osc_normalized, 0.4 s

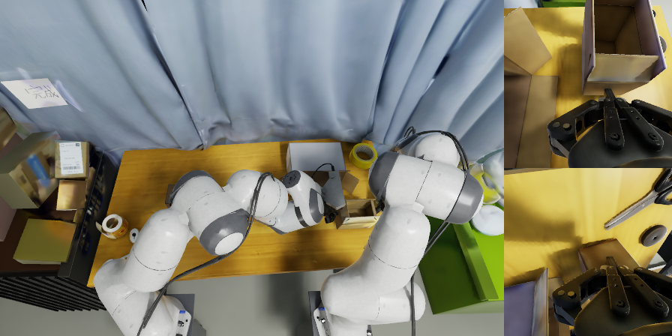R 360 -499 71, -22 48 -85, -97 1 26, 0. L 353 -333 68, -1 -59 -80, -100 0 1, 0. Camera -134 10 1202, 53 -2 -85, -2 -100 0

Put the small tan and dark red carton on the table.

[0.000, 0.001, -0.049, 0.000, 0.000, 0.000, 1.00, 0.002, 0.002, -0.047, 0.000, 0.000, 0.000, 0.99]
